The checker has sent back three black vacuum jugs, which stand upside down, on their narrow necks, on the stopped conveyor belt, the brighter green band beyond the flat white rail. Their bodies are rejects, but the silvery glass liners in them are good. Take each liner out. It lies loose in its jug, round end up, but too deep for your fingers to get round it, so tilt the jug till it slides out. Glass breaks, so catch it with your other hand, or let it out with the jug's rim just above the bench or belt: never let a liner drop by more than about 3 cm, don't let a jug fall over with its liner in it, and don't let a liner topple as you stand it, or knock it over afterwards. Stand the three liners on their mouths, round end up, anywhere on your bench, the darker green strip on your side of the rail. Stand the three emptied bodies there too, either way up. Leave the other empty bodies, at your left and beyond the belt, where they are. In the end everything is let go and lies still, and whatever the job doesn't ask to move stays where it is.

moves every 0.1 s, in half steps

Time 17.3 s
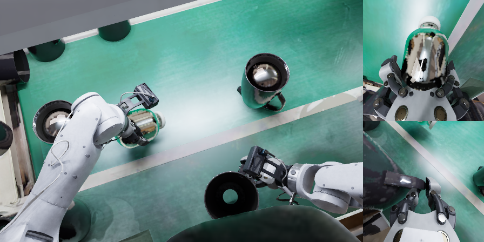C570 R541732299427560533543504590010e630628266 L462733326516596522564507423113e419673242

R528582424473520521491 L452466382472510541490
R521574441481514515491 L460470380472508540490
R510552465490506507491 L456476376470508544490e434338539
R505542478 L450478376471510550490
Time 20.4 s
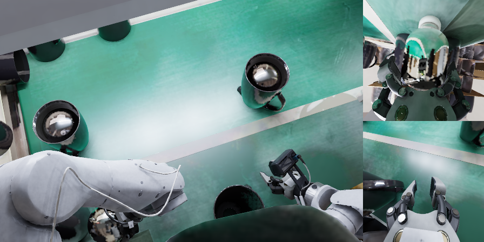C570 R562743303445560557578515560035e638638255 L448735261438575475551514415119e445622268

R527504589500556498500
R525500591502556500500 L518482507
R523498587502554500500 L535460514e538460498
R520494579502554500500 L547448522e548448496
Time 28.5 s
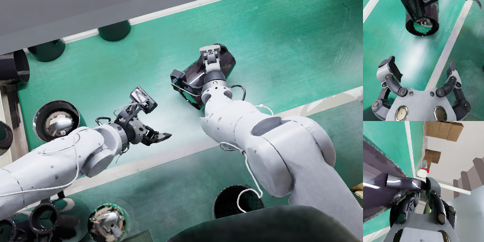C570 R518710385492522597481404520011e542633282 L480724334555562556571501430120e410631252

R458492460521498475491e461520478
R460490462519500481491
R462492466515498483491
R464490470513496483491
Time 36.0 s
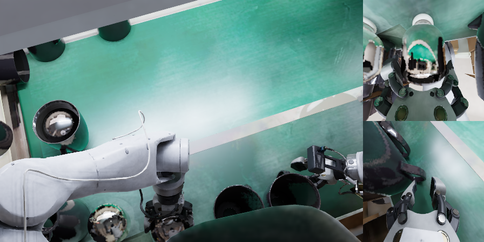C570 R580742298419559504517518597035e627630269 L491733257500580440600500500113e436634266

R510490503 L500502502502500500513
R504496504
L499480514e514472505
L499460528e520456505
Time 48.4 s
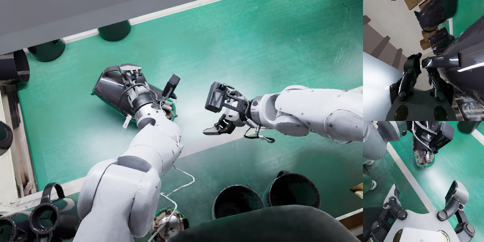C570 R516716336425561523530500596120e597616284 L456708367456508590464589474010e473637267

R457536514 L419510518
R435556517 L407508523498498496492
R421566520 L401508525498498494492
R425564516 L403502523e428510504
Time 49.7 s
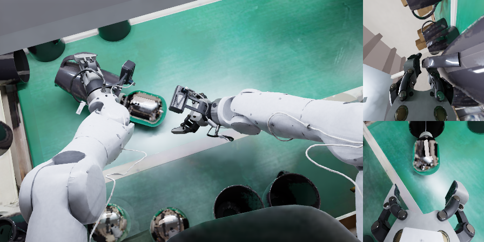C570 R495733342425561523529500596120e579634291 L426708376456513589471591472010e451640269

L498506498
L498504498
L500506498
L500506498
L498506498
L498506498
L500506498
L500506496
L500508496
L498506498
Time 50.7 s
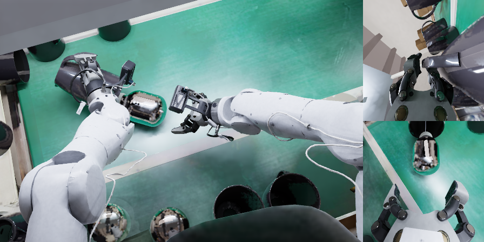C570 R495733342425561523529500596120e579634291 L426708376456513589471591472010e451640269

L498506498
L500506498
L500508496
L498506496
L498506496
L500506498
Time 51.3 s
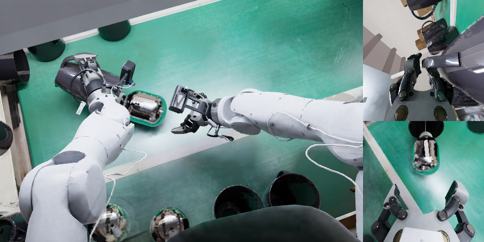C570 R495733342425561523529500596120e578634291 L426708376456513589471591472010e450639269

L500504498
L498504498
L498506498
L500506498
R476506509504502496500 L482482501
R453514516510502493500 L464460506498502500492
R429522518514498491500 L436430505496504502492
R425530518513498489500 L420416500494506502492
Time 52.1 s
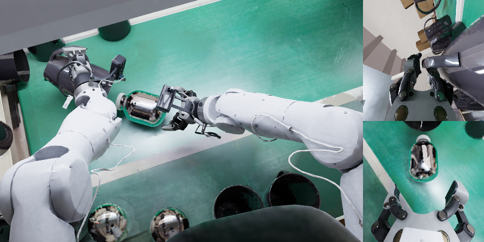C570 R486736346428564529530491595120e570638290 L418699377459515590470591471010e446630268

R431536518510500495500 L421426486490510501492
R441544515 L431444474486514499492
R453552514 L454476454478514493492
R455550512 L469492444471512487492e436422457
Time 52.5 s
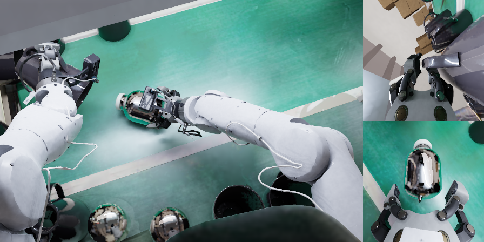C570 R474744350429563530530488595120e559650287 L407690371469528591469587463010e435612263

R466538508 L506518428465510474492e437428451
R476528505 L532534418462506464492
R488514505500500498460 L568550416460504458492
R496506500500500498460 L582554420462500456492
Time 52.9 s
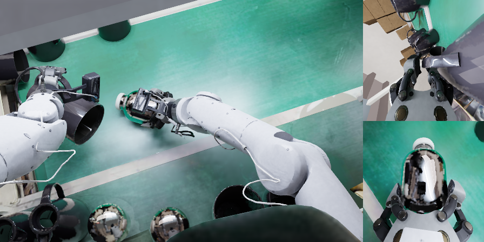C570 R470749351429564530530488595110e553659283 L415698355484558580488579440010e425601254

R498502500500500500460 L598558427463500452492
R500502500500500500460 L603562431463498450492e459510480
R516482505498500496460 L609564434465496450492e459526488
R530462508493500490490 L613566436467496448492
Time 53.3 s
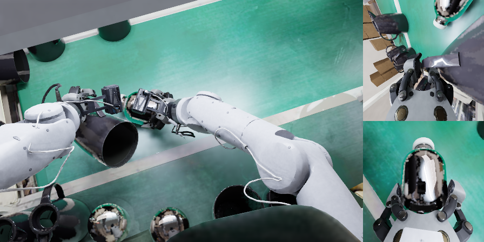C570 R472748350431566528529490595110e555655284 L436710341507578562515561422010e419603251

R569442524487502477490 L617568438467496448492
R596430535482504467490 L613568442467494450492
R616430538482504463490 L613568446469494448492
R622436530480506461490 L613568448469496446492e477584511
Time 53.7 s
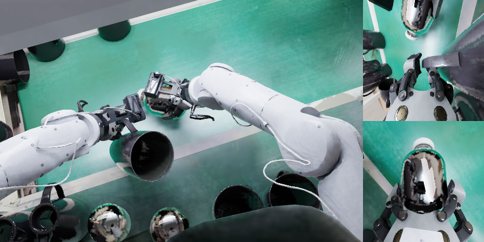C570 R492738354450585518529497596110e561640289 L459723330535582544535532412010e416613253

R629448517482506461490 L611566448469496446492e480594509
R629454511484506463490 L612562452471492443492
R632462501484508465490 L616562452473494447492
R632466495484508465490 L618562450473496449492
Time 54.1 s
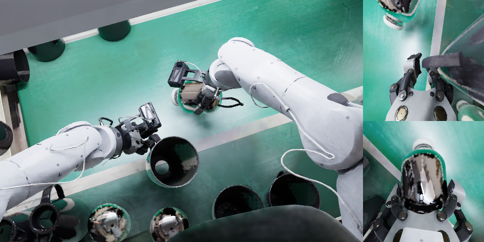C570 R518731353476597506533502594110e567630290 L482735321564570532545500411010e415631256

R631472483484508465490 L608554454480498457492e518598507
R629476477486508465490 L590548463484498467492e518590501
R630480467484508465490e540470498 L563540475489498479492
R630482463484510465490e540476498 L541536484493498488492
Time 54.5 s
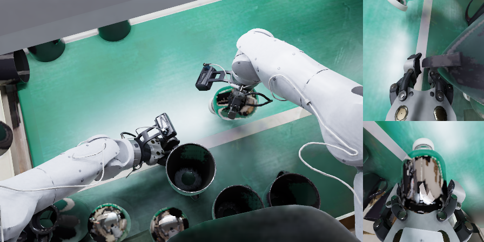C570 R544727347502600495539504592110e573624290 L497744316576559527544483412010e419646257

R624486456484512465490 L518530491496500494492
R620488450484512465490 L510526493
R619494442482512461490 L504516496498500498527
R621496438480514459490 L506506494498500498527
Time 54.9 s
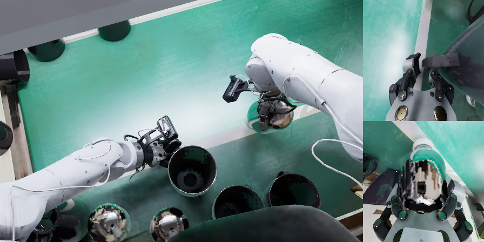C570 R568726335527594481548504588110e577621289 L498748316576559526544482412022e422650258

R609502436480514459490 L506500494500500498521
R601508435482516457490 L506500494
R577516440484512465490 L504500492
R561518449485508473490e476518503 L502502494
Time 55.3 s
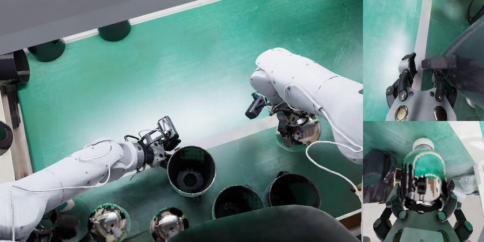C570 R586728323547581466557501582110e577624290 L499748316577558527544482412035e422650258

R540516466491506482490e474514501 L502502496
R529512482495502488490 L502502496
R514506493 L502502496
R508502498 L502502494
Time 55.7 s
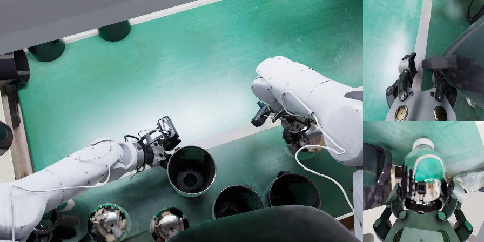C570 R590730319552577462558501581110e574626290 L498748316577558527545482412035e421650257

R504500500 L502502494
R504498500 L502500496
L502500496
L502502494
L502502494
L502500496
L502502496
L502502496
L502502496
L502500496
L502500496
R500514502504500500490 L481484489
R500530502508500502490 L459468482
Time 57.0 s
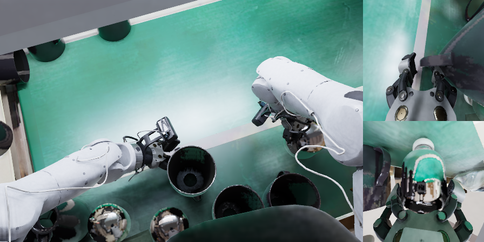C570 R591731320552578464559498581110e574626290 L496746314577558526544481412035e419648256

R500530498 L431454486
R500522494 L419446486
R500512498500500500514e482506501 L422456506500500500540
R500508500500500500512e480502499 L431468522500500500540e469490476
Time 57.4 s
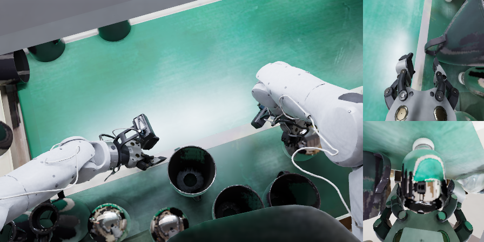C570 R591735319551578464559498581114e573628290 L482737313577558525543481412057e410640252

R500502502500498500510 L451482521500498500540e479500481
R498504502 L465488516500496500540
R484486507 L486496503500500500540
R475468515 L494498502500500500528
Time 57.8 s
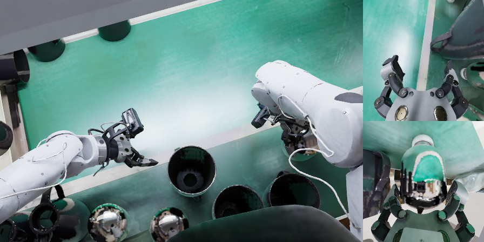C570 R590733320552578464559498581120e571627290 L476735316577558526544481412113e408640250

R459448528e468480494 L498498500500500500513
R452440533e462478492
R460432534504498502500
R465430528506500506500
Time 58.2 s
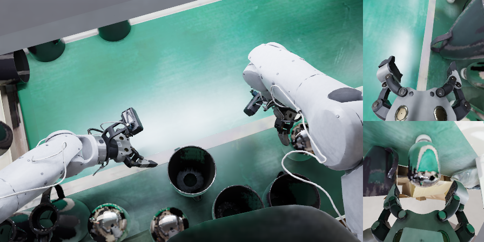C570 R583721325551579465559498581120e567621288 L476734316577558527544481412120e408640249

R475434517509500510500
R484440509509498512500
R492456504507498510500e495446482
R494470504504500508500e487462485
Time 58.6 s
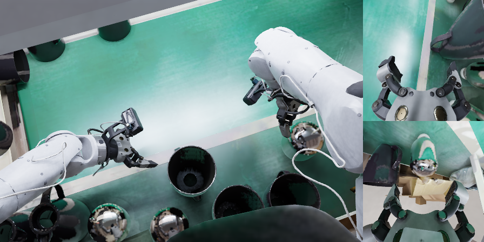C570 R580710327545584469559499581120e567611286 L476734316577558526544481412120e408640249

R498486502
R498496502
hold
R498502500
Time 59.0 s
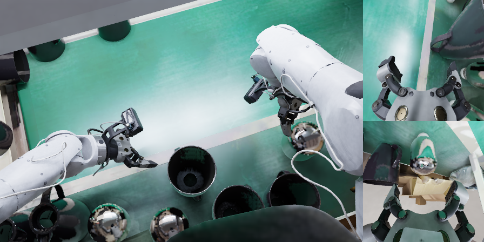C570 R580709327545584469559498581120e566609285 L476734316577558526544481412120e408640249

R498502500
R496502500
R496504500
R496504500
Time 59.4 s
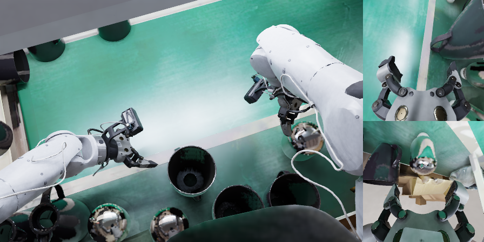C570 R580709327545584469559498581120e566609285 L476734316577558526544481412120e408640249

R496504498
R496502500
R496502500
hold
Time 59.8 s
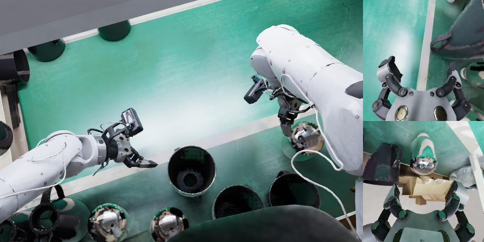C570 R580709327545584469559498581120e566609285 L476734316577558526544481412120e408640249

hold
hold
hold
hold
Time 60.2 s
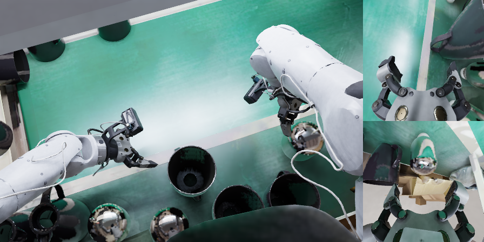C570 R580709327545584469559498581120e566609285 L476734316577558526544481412120e408640249

done
